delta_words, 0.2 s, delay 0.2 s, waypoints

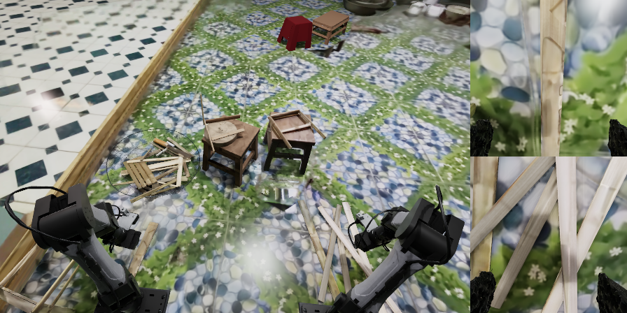R 573 936 339, 0 99 14, 95 -5 32, 73. L -408 935 336, -3 98 19, 98 6 -18, 81. Camera 843, 3 76 65, 100 -3 0

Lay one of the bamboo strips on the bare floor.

R right 26 down 60 near 3 tipnear 3 ccw 3 close 6 L left 10 down 62 near 25 tipnear 2 cw 1 tipleft 2 close 1
